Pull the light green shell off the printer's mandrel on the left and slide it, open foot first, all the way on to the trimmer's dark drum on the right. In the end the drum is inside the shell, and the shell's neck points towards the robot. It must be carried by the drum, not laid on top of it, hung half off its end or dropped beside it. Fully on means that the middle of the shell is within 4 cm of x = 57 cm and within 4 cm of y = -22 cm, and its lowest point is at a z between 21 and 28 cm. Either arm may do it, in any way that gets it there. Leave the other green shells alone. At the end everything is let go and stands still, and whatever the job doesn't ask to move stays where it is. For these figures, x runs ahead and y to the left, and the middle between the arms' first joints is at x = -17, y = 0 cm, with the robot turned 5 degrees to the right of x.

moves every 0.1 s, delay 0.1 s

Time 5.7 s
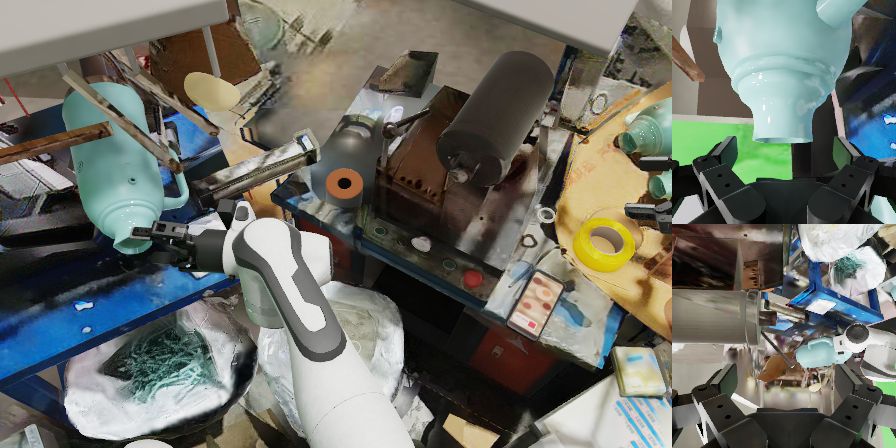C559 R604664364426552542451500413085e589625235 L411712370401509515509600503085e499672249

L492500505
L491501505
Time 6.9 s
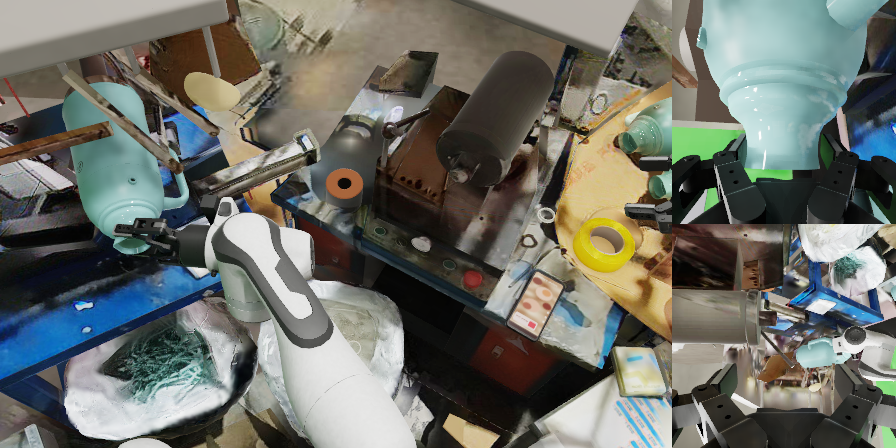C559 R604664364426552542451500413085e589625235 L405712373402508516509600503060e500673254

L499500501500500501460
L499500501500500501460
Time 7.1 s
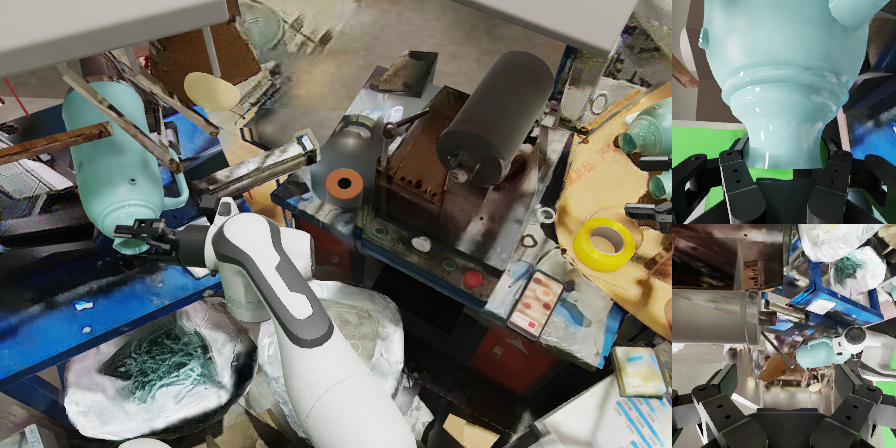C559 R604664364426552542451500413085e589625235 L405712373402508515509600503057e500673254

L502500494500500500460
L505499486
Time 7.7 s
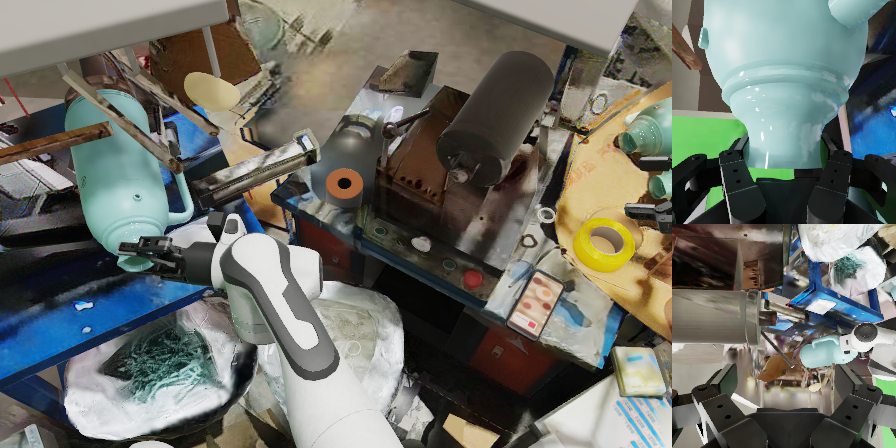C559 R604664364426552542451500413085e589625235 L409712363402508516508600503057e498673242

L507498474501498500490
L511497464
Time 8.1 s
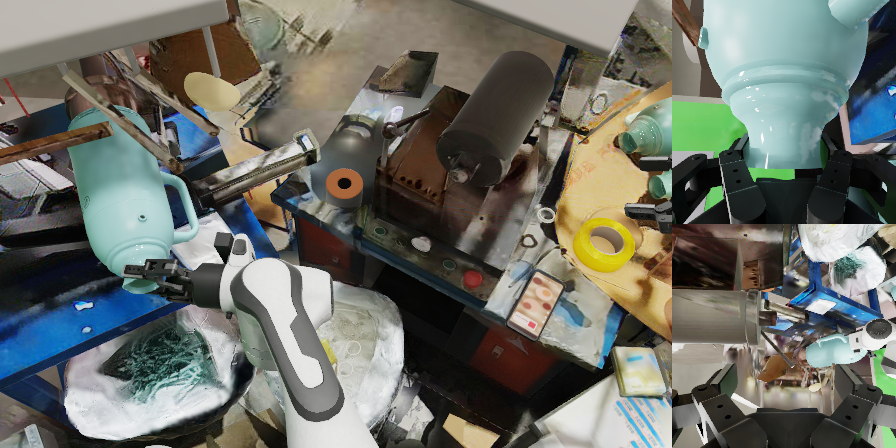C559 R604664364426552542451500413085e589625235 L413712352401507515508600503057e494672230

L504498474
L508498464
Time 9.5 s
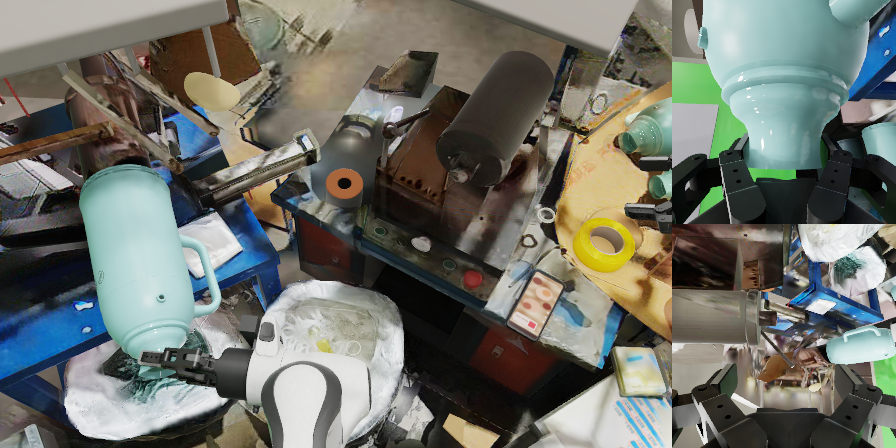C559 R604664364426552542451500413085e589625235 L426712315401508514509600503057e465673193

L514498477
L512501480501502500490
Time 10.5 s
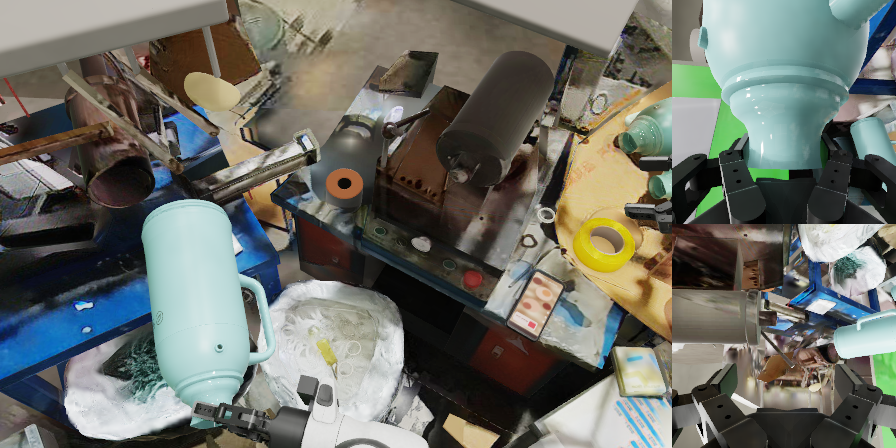C559 R604664364426552542451500413085e589625235 L447716298404508526509600502057e449674185

L528497500501514501490
L525493506501515501490
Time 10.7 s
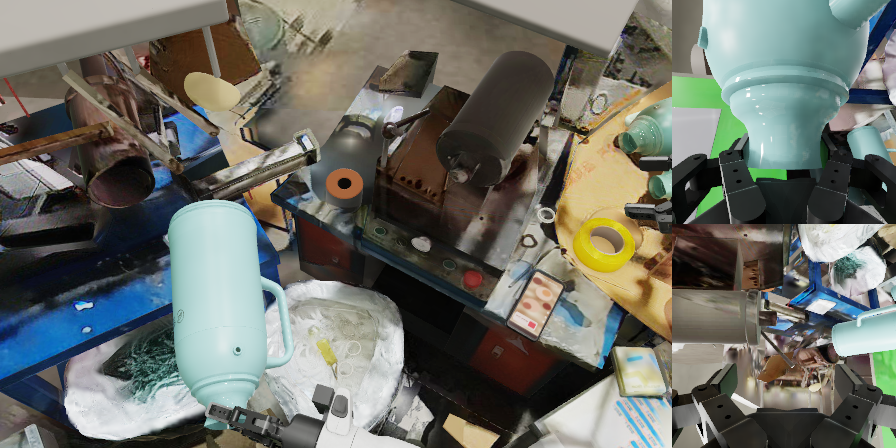C559 R604664364426552542451500413085e589625235 L454716298407508535510600502057e447674184

L519490518501515500490e485505495
L516488523501515500490e485505495
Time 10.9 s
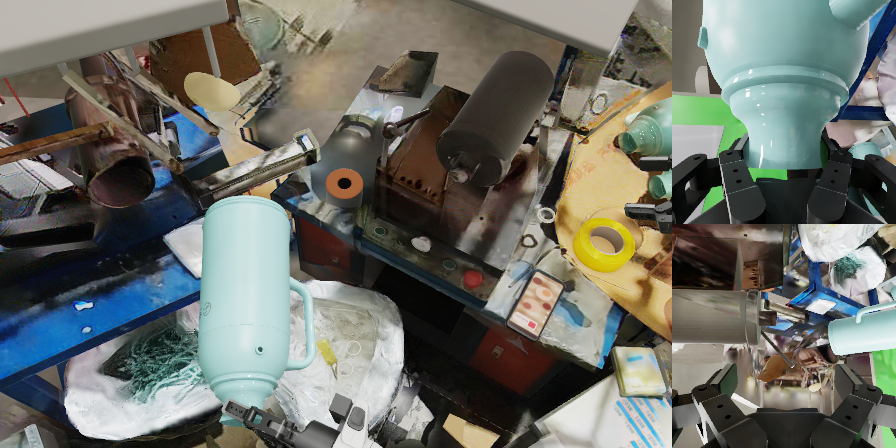C559 R604664364426552542451500413085e589625235 L459715300411508546509600501057e443675183

L515486527501516501490
L515487528501516500490
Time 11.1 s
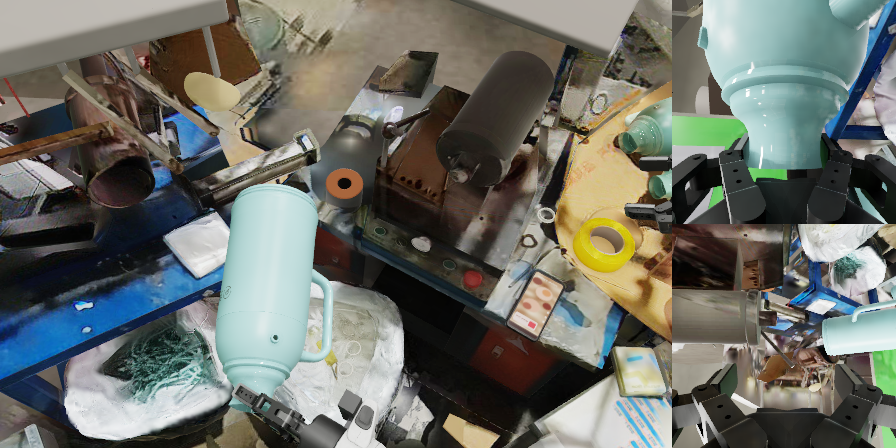C559 R604664364426552542451500413085e589625235 L463713306417508555509600500057e441676182

L508491517501509500490
L509490517501509500490
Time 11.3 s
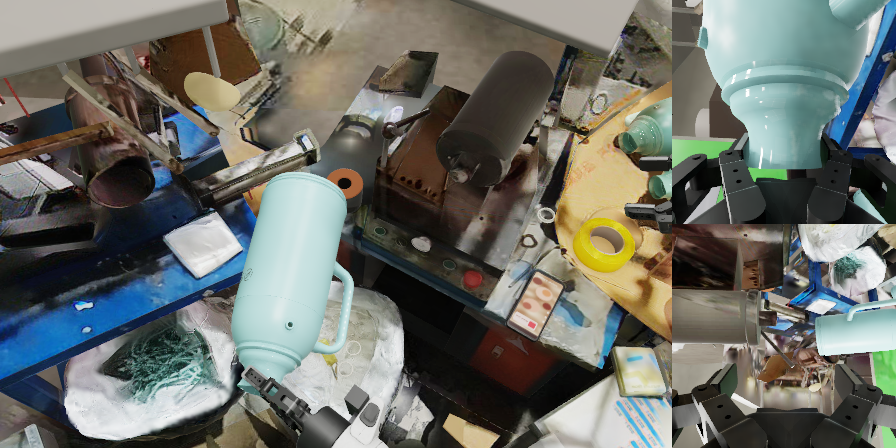C559 R604664364426552542451500413085e589625235 L465711310423508563510600499057e439675182

L517489523501512501490
L514489520501510500490
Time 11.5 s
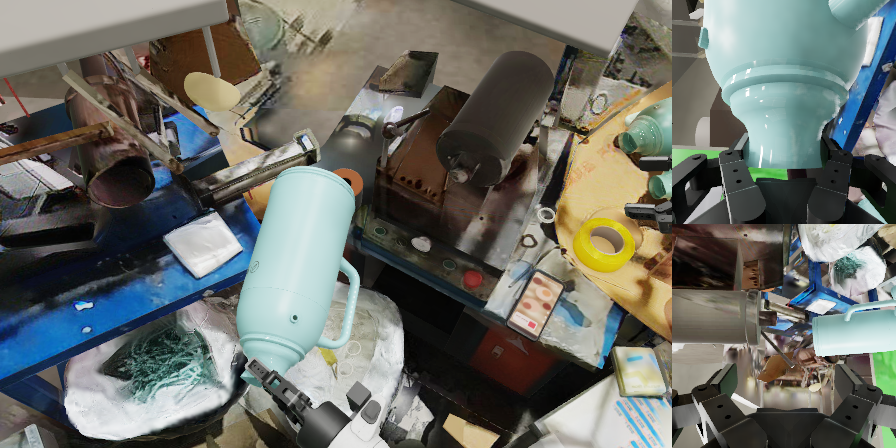C559 R604664364426552542451500413085e589625235 L468710315428508569509600498057e438675182

L513491515501508500490
L524490516501511500490
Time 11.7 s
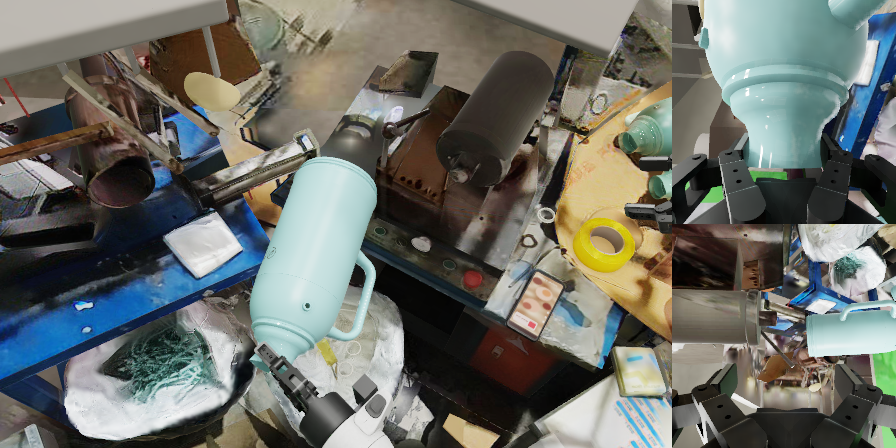C559 R604664364426552542451500413085e589625235 L471708319433508574509600498057e439676182

L521491514501509500490
L519492508501505500490
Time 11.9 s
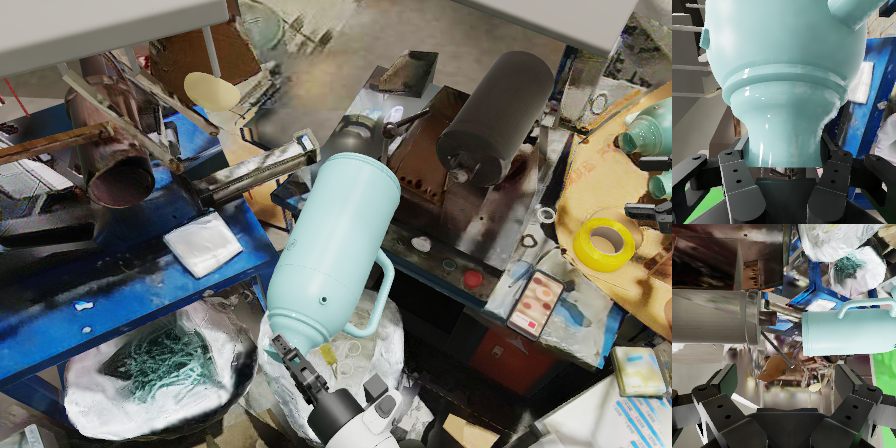C559 R604664364426552542451500413085e589625235 L476707322440508579509600497057e439676182

L529492505501507500490
L531492503501507500490
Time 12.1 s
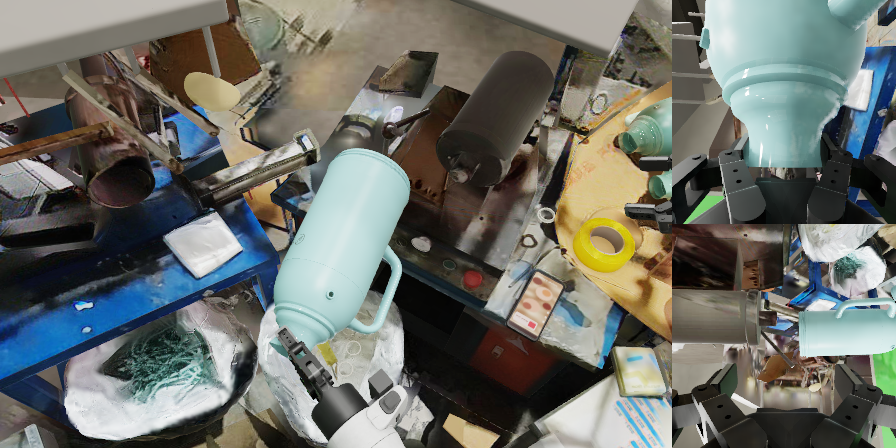C559 R604664364426552542451500413085e589625235 L480706324443508582509600497057e441676182

L526494503501504500490
L528497504501504500490
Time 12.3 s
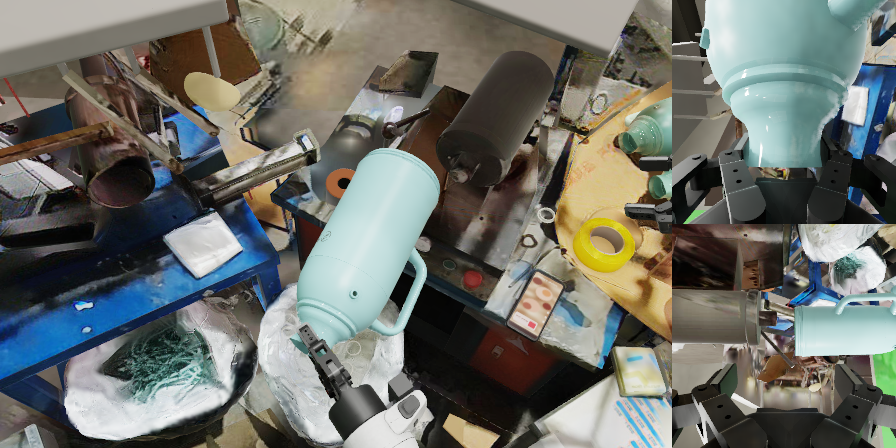C559 R604664364426552542451500413085e589625235 L487704325447508584509600497057e443676183

L534496503501506500490
L527496505500503500490
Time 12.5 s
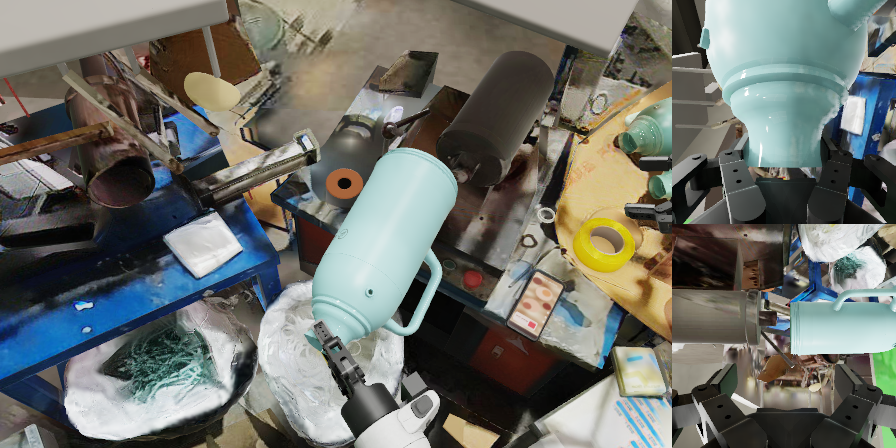C559 R604664364426552542451500413085e589625235 L493704326451507587509600496057e446676183

L519498508500502500490
L515499509
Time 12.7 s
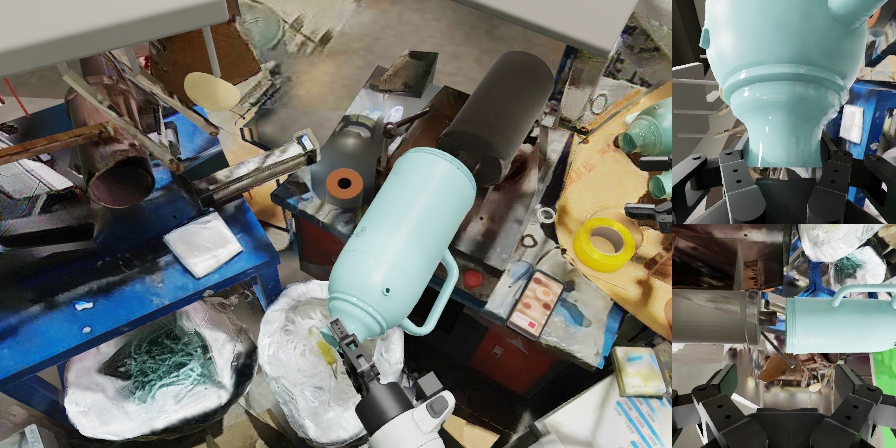C559 R604664364426552542451500413085e589625235 L498704327452508588509600496057e449676185

L513498507
L510498504501501500490
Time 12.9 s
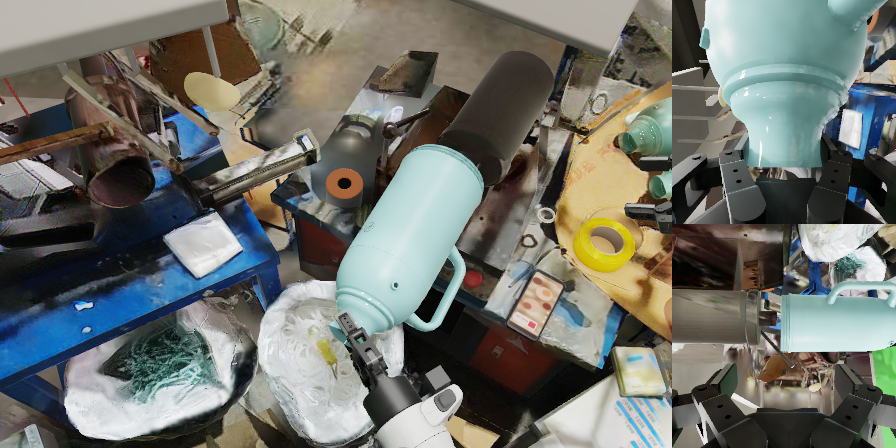C559 R604664364426552542451500413085e589625235 L501704329453508588508600496057e452675186

L509498503
L507499504
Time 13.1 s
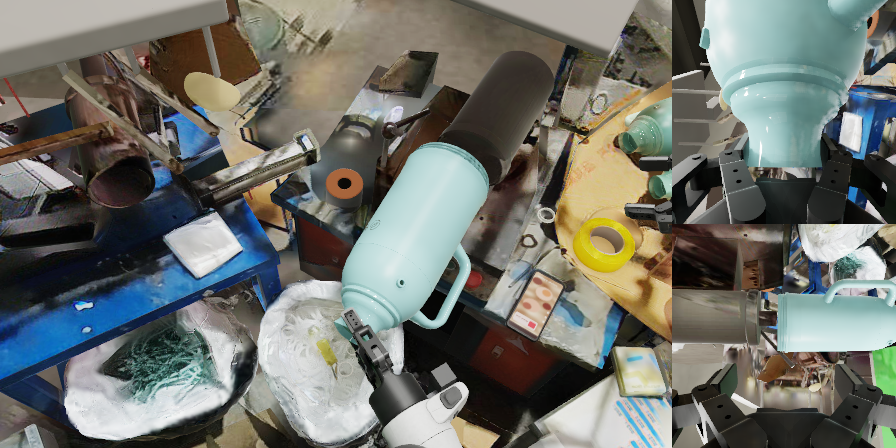C559 R604664364426552542451500413085e589625235 L503704330454507588508600496057e454676186

L506498504
L507498505
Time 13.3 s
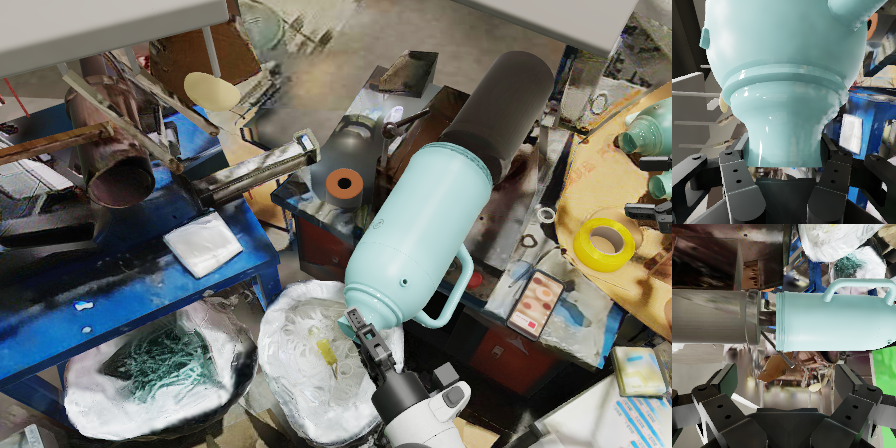C559 R604664364426552542451500413085e589625235 L504704330454507588508600496057e455676187

L507498504
L505499503
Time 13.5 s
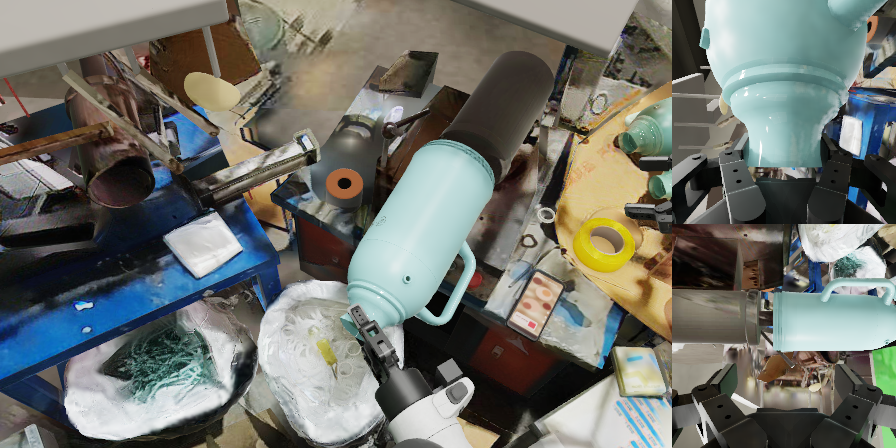C559 R604664364426552542451500413085e589625235 L505704331454507588508600496057e457676188

L502499501
hold
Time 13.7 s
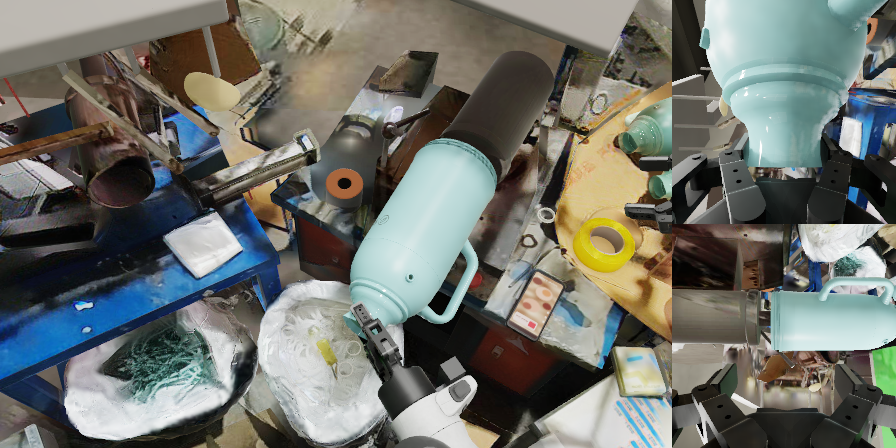C559 R604664364426552542451500413085e589625235 L506704332454507588508600496057e458676188

L501498499
L500498499
L500498499
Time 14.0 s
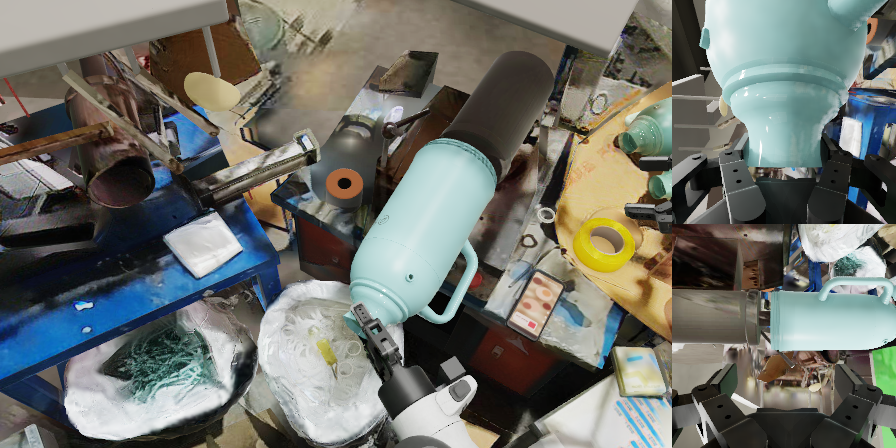C559 R604664364426552542451500413085e589625235 L506704332454507588508600496057e458676188

hold
hold
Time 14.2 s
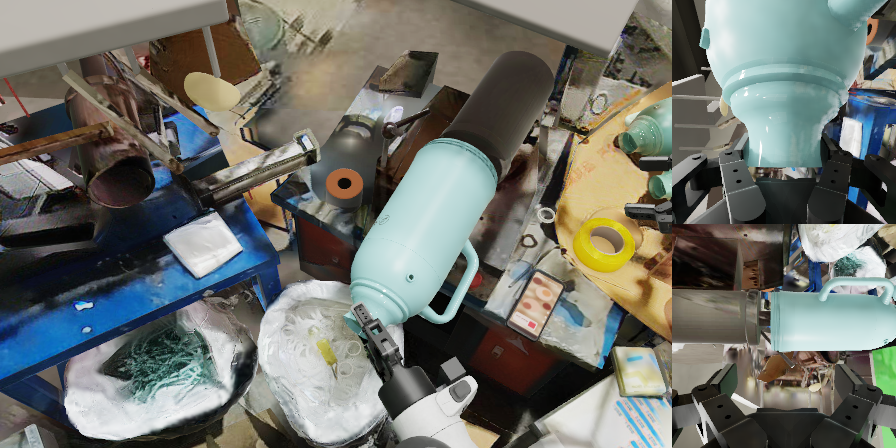C559 R604664364426552542451500413085e589625235 L506704332454507588508600496057e458676188

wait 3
L502501503500501500490
L504503506
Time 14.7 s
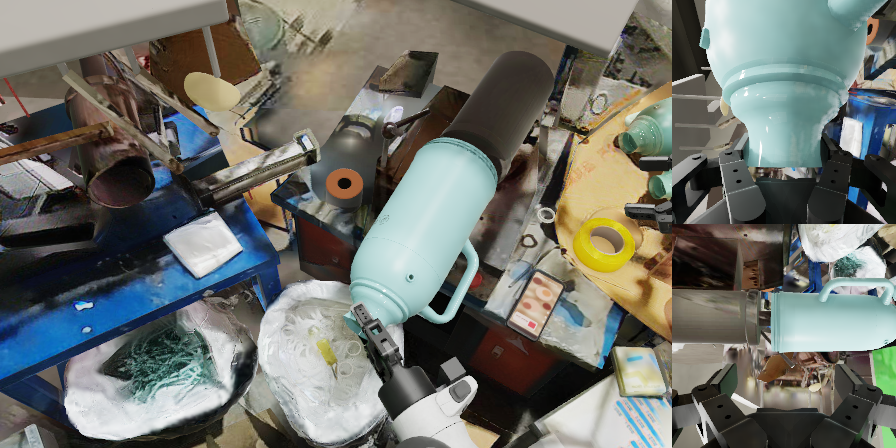C559 R604664364426552542451500413085e589625235 L506703332454507588508600496057e458675188

L505505509
L506505510500501500490
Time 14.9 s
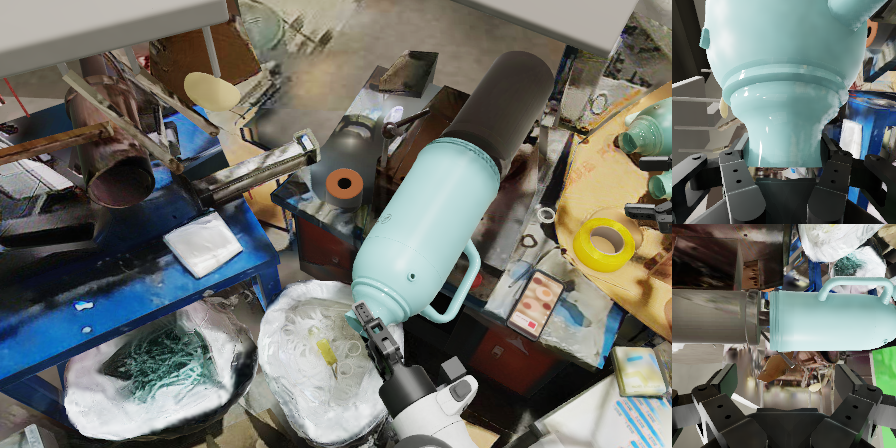C559 R604664364426552542451500413085e589625235 L507704333455507589508600496057e459675189

L508503510
L508501510
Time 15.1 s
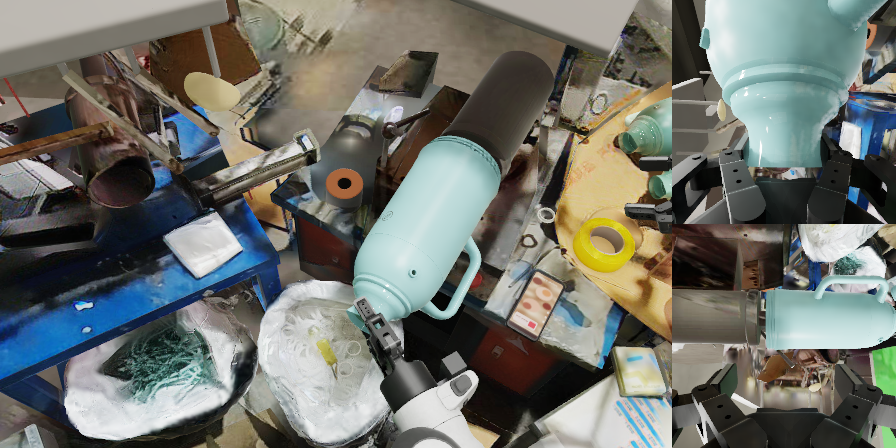C559 R604664364426552542451500413085e589625235 L508705335455507589508600496057e461676190

L508501511
L510501513
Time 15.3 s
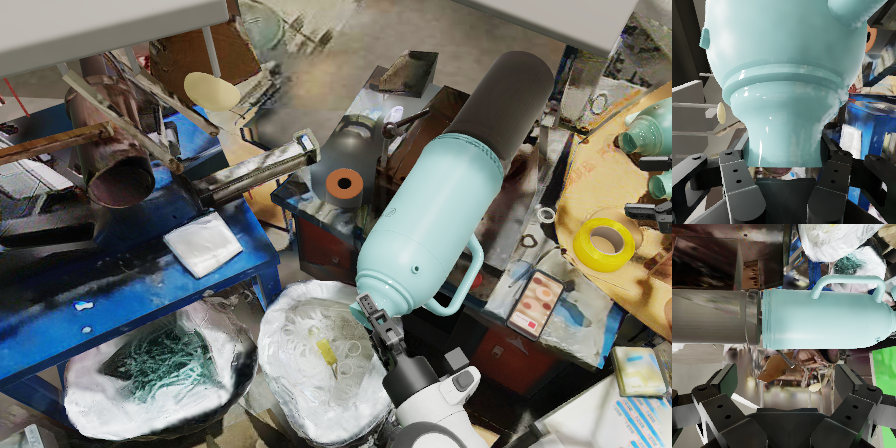C559 R604664364426552542451500413085e589625235 L509705337456507589508600496057e463676191

L512501516
L514500518
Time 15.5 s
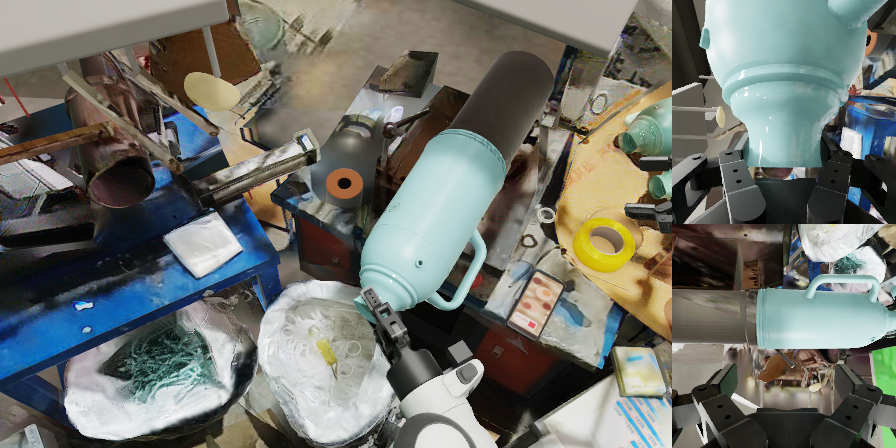C559 R604664364426552542451500413085e589625235 L511705340456507589508600496057e466676192

L517501523
L520501527
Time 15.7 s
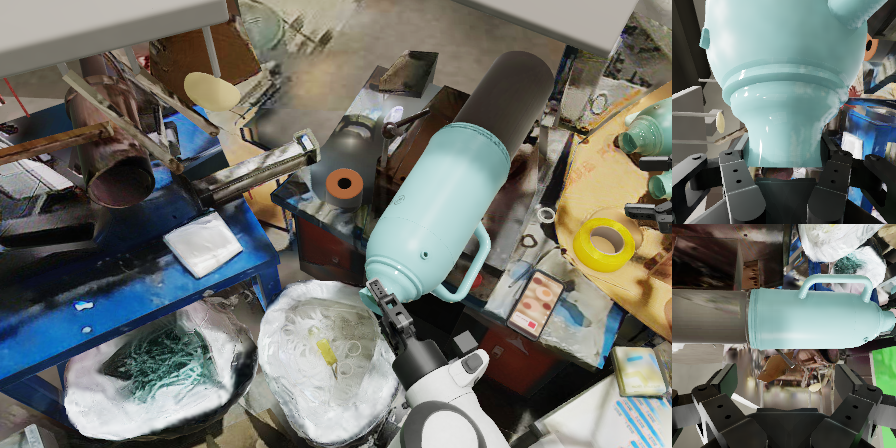C559 R604664364426552542451500413085e589625235 L514705344456507589508600496057e470676195

L522501530
L523501530
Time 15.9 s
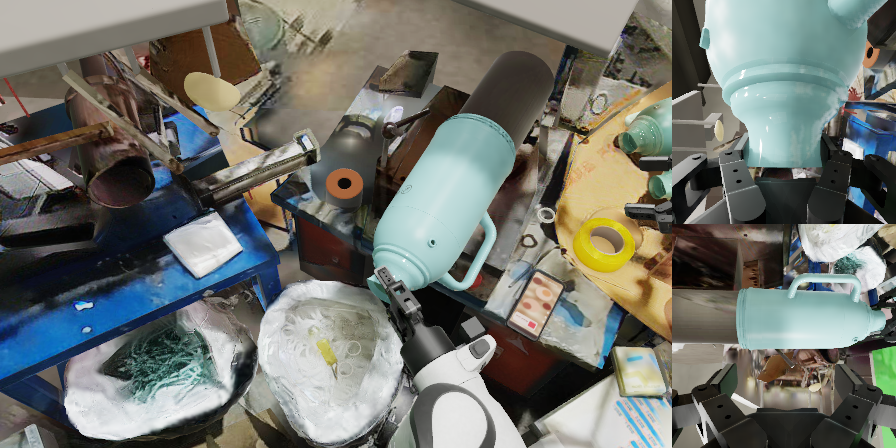C559 R604664364426552542451500413085e589625235 L517705349456507589509600496057e476677200

L518501524
L518501523
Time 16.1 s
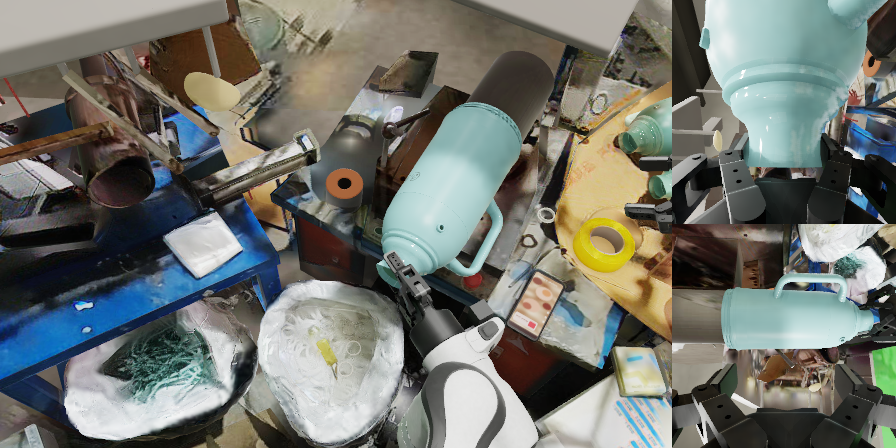C559 R604664364426552542451500413085e589625235 L521705356455507589509600496057e481677205

L520500525
L520500526
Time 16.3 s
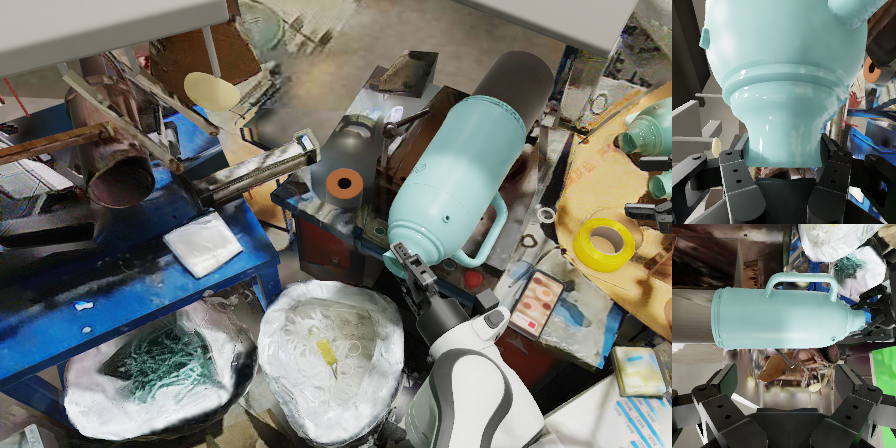C559 R604664364426552542451500413085e589625235 L524705360456507589509600496057e485677209

L520501529
L520502528
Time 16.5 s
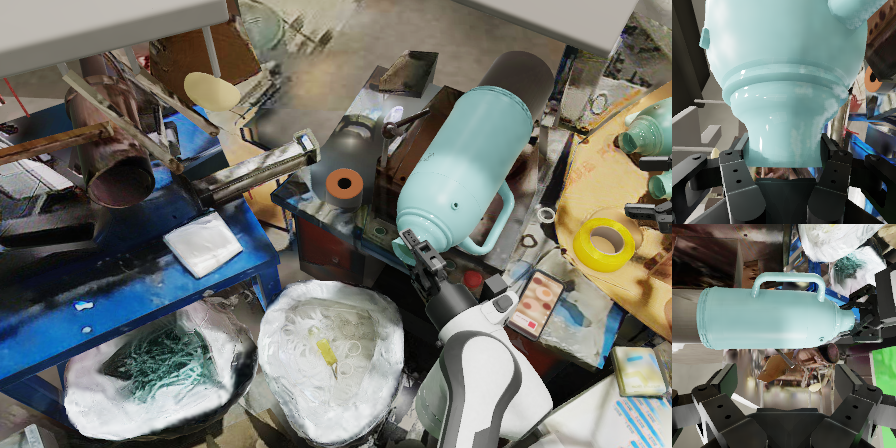C559 R604664364426552542451500413085e589625235 L528704366455508589509600496057e489678214

L521501525e520513523
L520501527e519514525
